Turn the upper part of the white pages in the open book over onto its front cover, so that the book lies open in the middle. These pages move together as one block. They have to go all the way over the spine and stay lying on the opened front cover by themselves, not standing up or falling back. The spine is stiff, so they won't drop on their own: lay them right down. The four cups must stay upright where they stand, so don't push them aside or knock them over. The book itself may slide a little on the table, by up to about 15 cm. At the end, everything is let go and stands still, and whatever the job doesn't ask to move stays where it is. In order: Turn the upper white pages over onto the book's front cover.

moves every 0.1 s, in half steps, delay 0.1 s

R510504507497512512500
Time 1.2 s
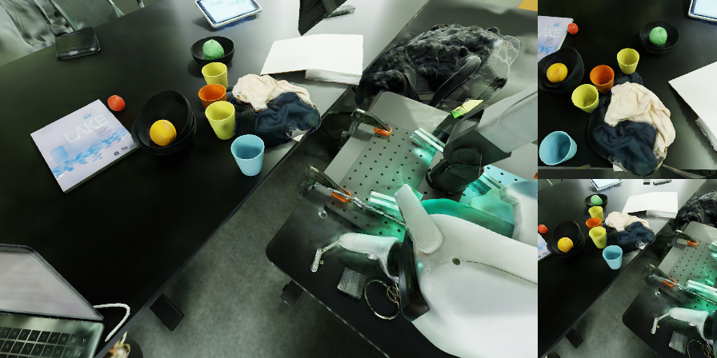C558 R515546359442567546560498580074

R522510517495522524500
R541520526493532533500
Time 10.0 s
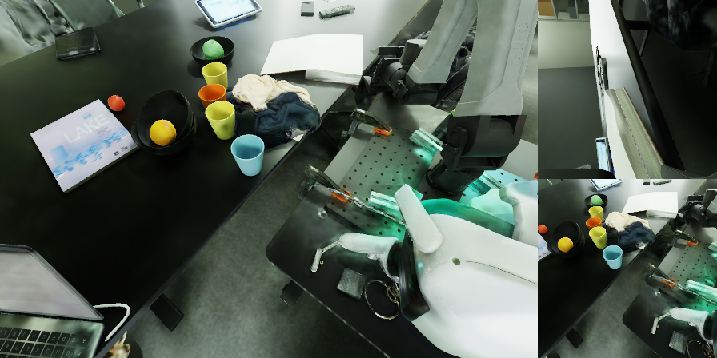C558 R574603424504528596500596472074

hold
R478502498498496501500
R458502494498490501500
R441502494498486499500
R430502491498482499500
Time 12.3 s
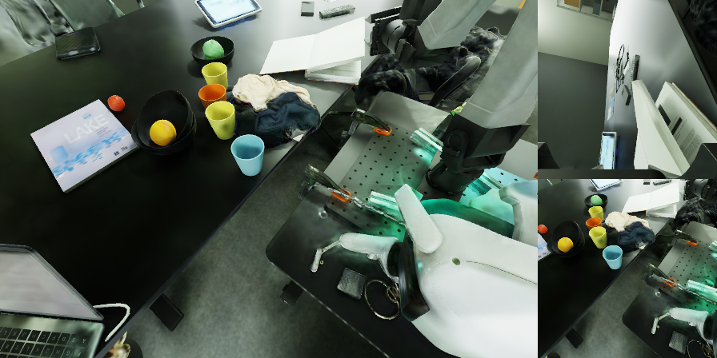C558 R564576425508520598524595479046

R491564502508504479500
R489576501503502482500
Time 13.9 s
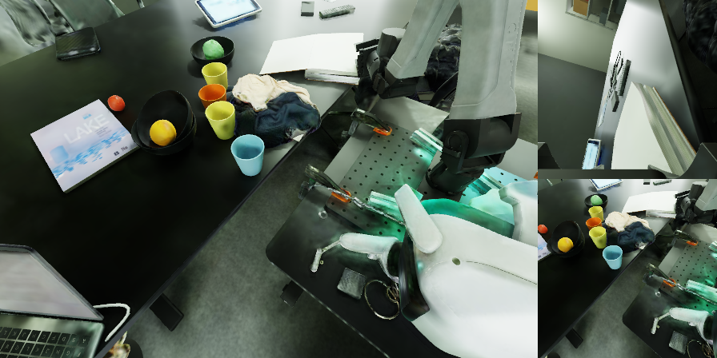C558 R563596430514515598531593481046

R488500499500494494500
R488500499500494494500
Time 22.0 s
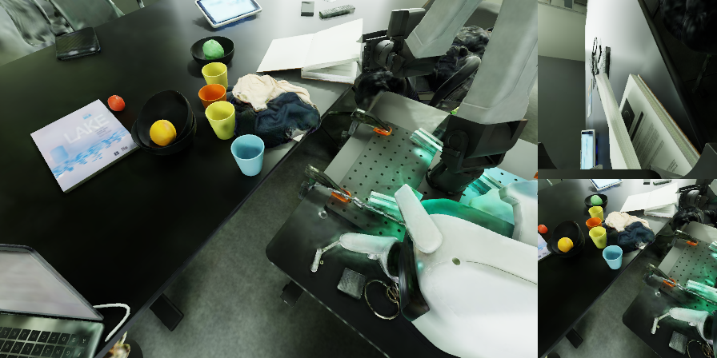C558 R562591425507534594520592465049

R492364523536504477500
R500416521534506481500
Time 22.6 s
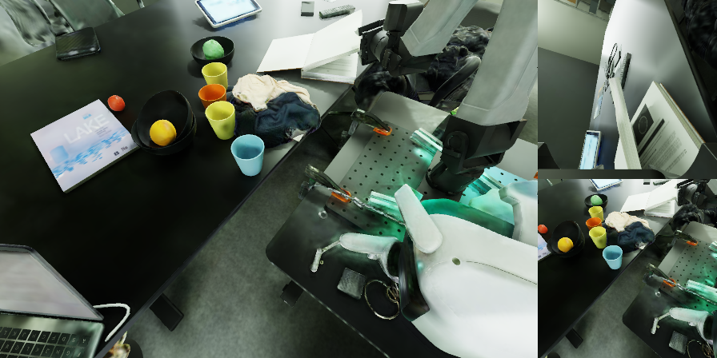C558 R560586427511522597533591475046

R505518505513502497500
R508534502507502496500
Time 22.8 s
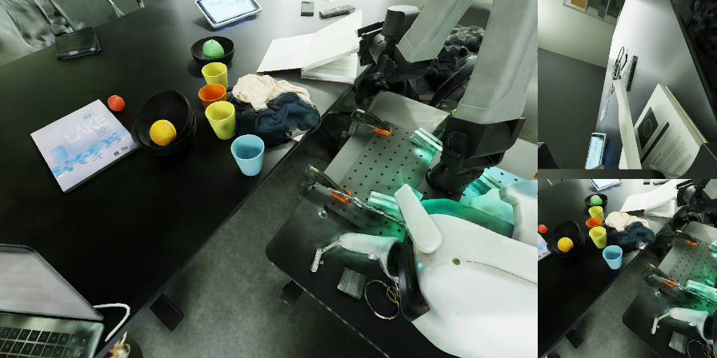C558 R560586428511517598533592480046

R506540502
R507526504
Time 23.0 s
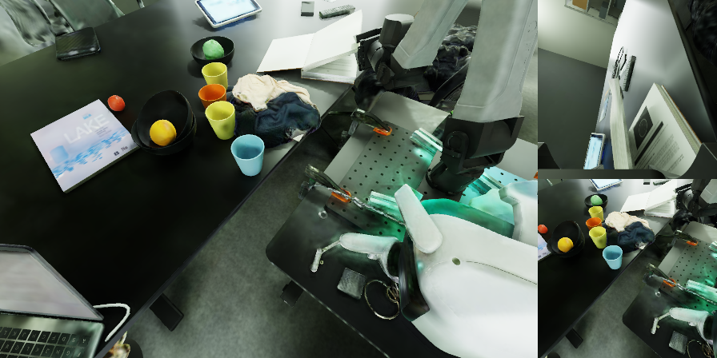C558 R561590427511517598533592480046

R507512506507502498500
R507506510507502498500
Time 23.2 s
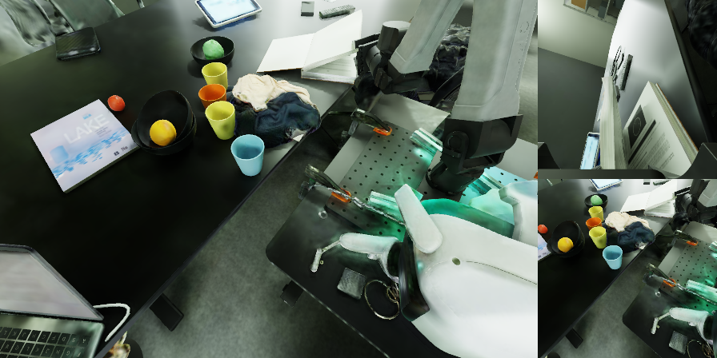C558 R561593427511517598533592480046

R507508510
R509514511
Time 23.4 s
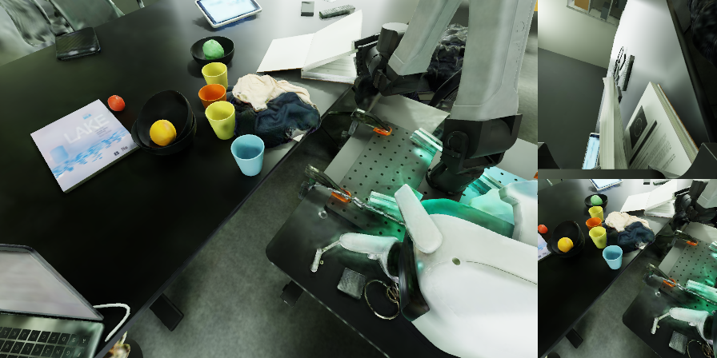C558 R560593428511515598533593482046

R509518511
R511522511
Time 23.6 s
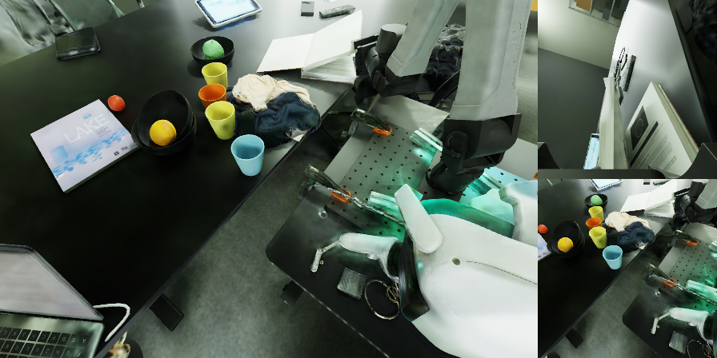C558 R560593429511514598533593483046

R510522507
R510522503
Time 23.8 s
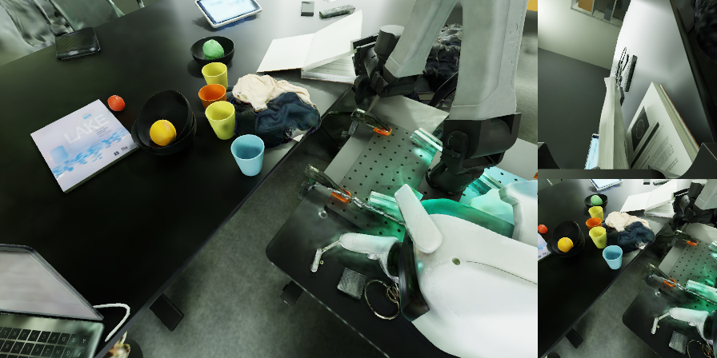C558 R560593430511513599533593484046

R508520500495500496500
R509520498495500496500
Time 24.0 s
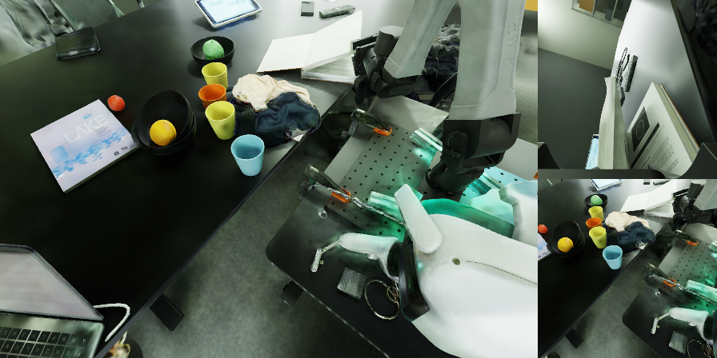C558 R560594430511512599532593485046

R509520498495500496500
R509518498495500496500
R511518499495500496500
R511518499495502496500
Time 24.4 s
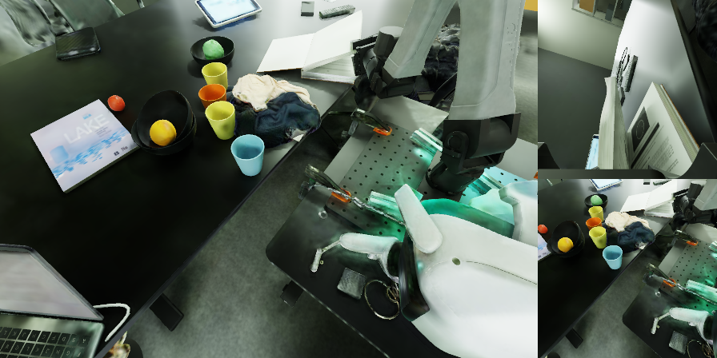C558 R560594430511512599533593485046

R508516500495502496500
R506510500
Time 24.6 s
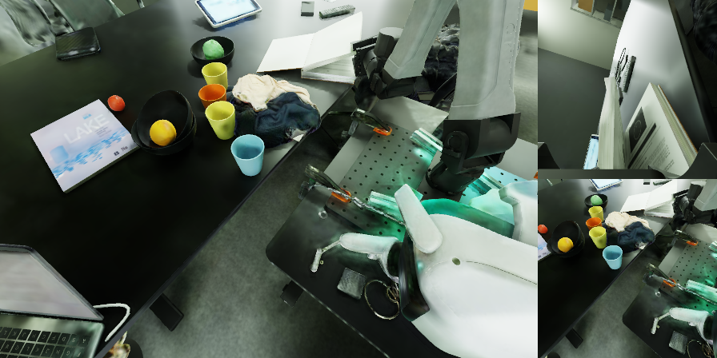C558 R561595430512513598533593484046

R504506501
R502504501
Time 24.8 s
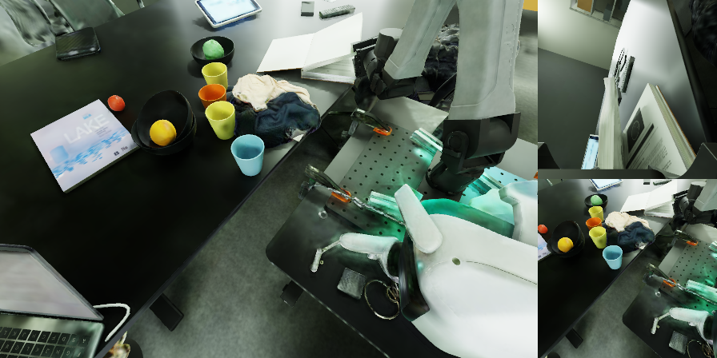C558 R561595430512513598534593483046

R502504501
R501504498
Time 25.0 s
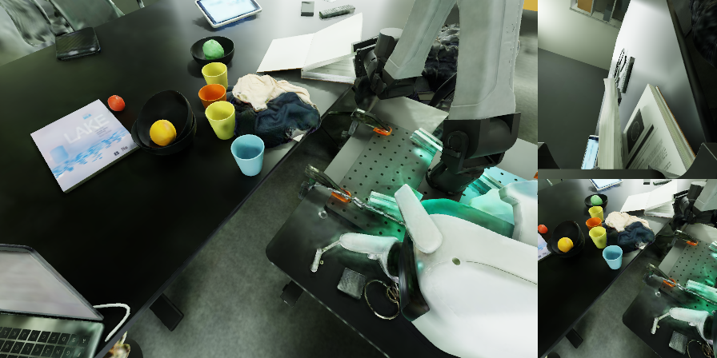C558 R561596430512513598534593483046

R501504498
R501504498
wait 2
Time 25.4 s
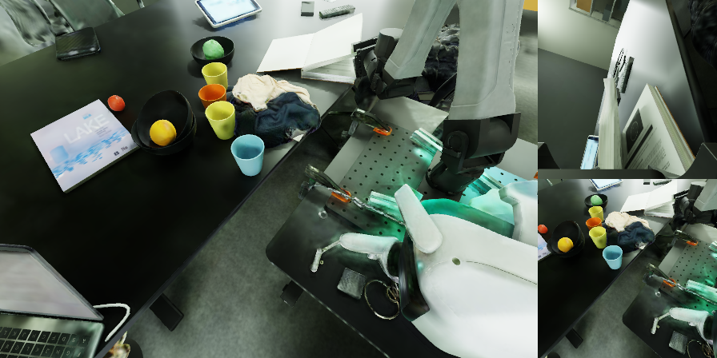C558 R561596430512514598534592483046

hold
hold
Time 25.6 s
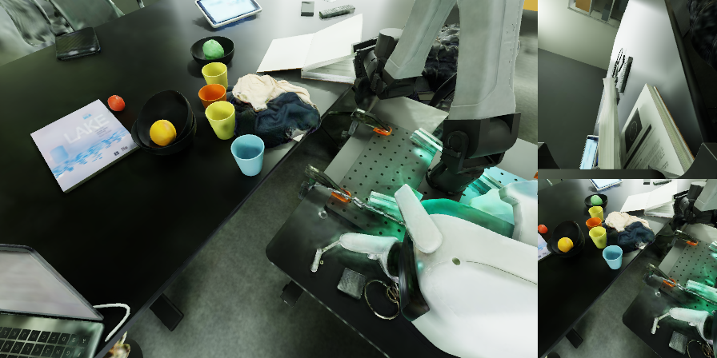C558 R561596430512514598534592482046

hold
hold
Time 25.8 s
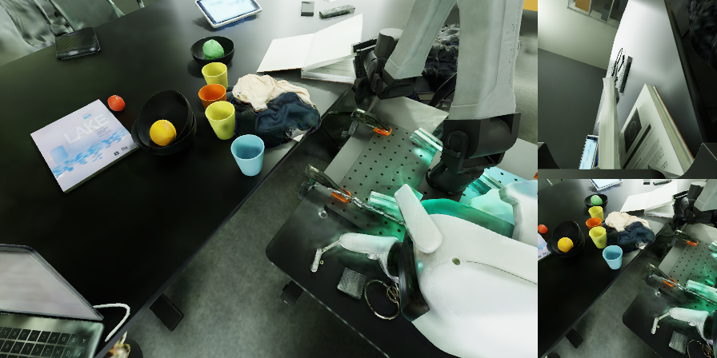C558 R561596430512515598534592482046

R475474499504500485460
R452450499509502469460
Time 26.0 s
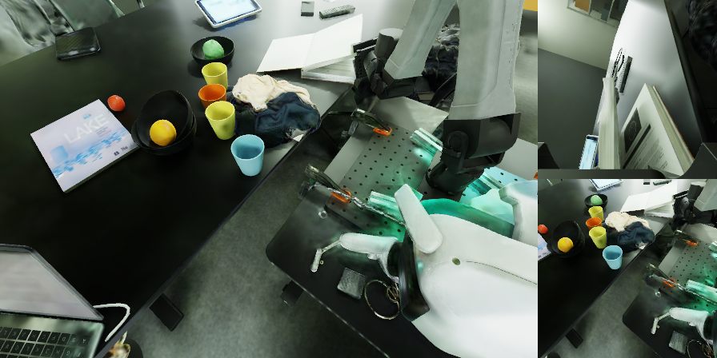C558 R561596430512515598535592482039

R445432503507502454468
R437414509502502447484
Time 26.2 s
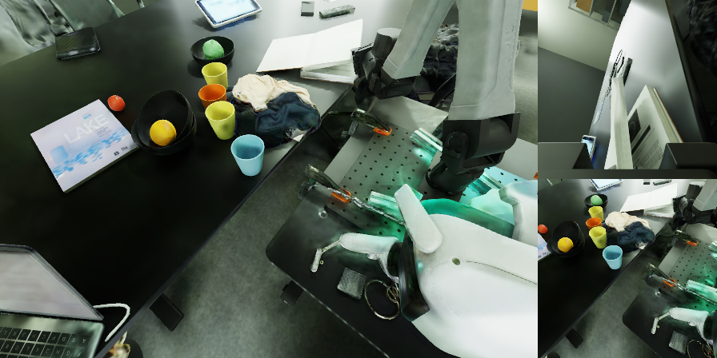C558 R560596430515513598541589481017

R438416514497500443485
R441424517494500440486
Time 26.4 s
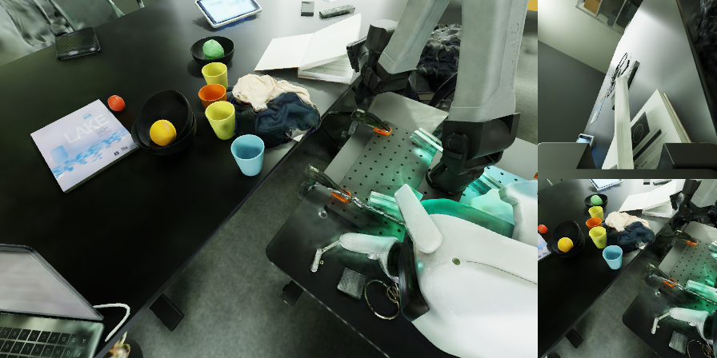C558 R556591430517512598551584481015

R441436517492500440487
R444448514491502437487
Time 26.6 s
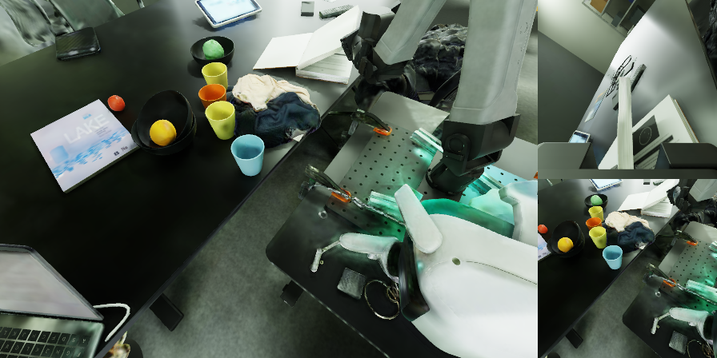C558 R552586432519511598561576480013

R445454512489502435490
R443458509488500430490
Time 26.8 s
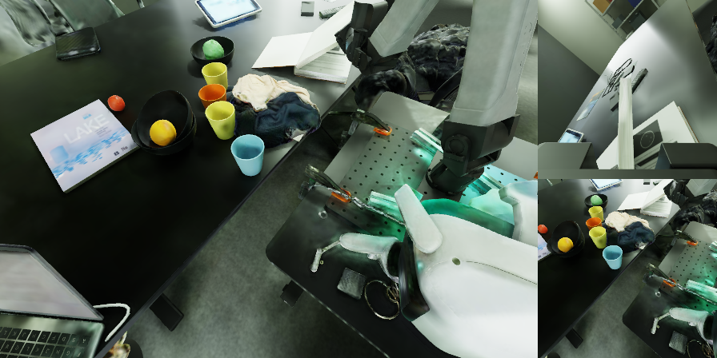C558 R549583433522510597569568477013

R440464508486496430490
R436472505485494427490
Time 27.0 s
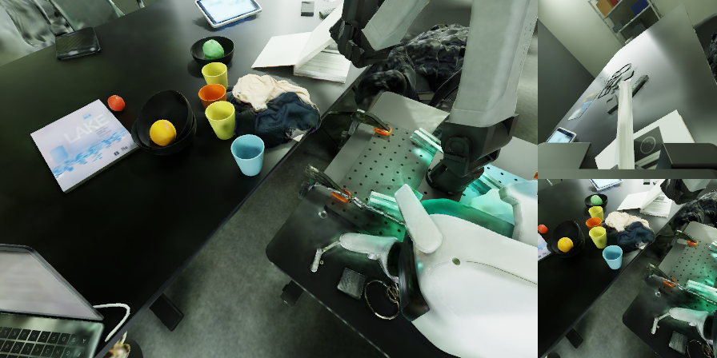C558 R546580435526509596577558474014

R435480503483492427490
R433488502484492425490
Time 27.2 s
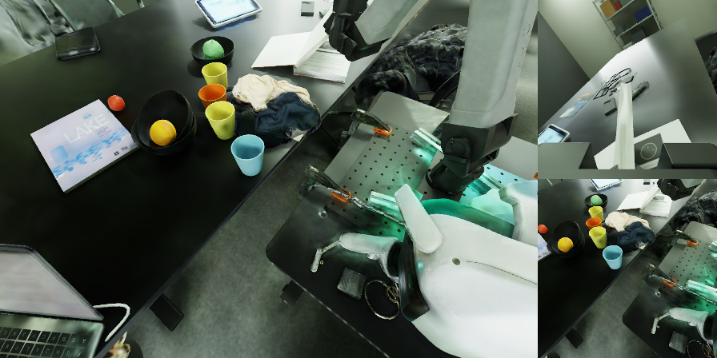C558 R543577436528507596583547472014

R431498502482490422490
R431506502482490422490
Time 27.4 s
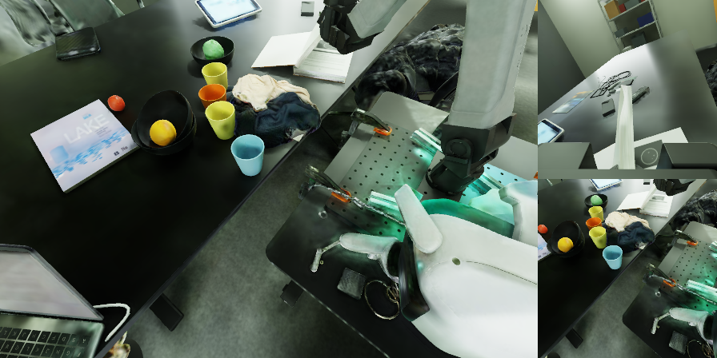C558 R540574437530505595589536470014

R427514502479488419490
R423522501477488419490
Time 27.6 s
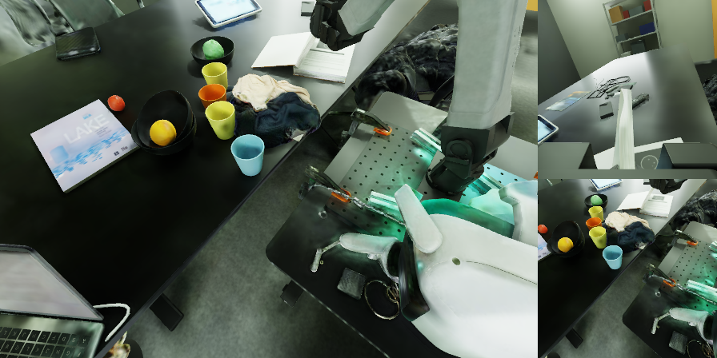C558 R536571439532502595592524469014

R421532501474488416490
R421540499472488415490
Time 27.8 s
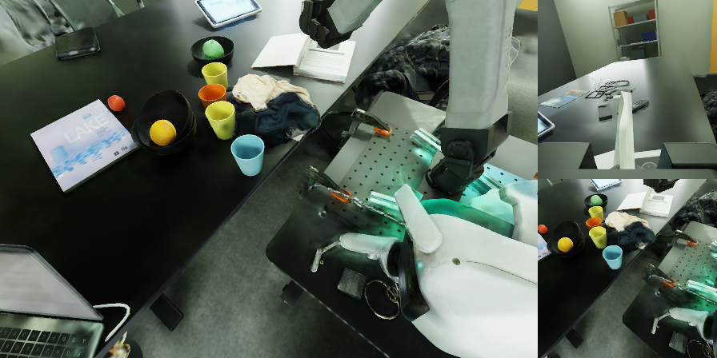C558 R531569440532499595594511468014

R421550499470488413490
R422558497469488410490
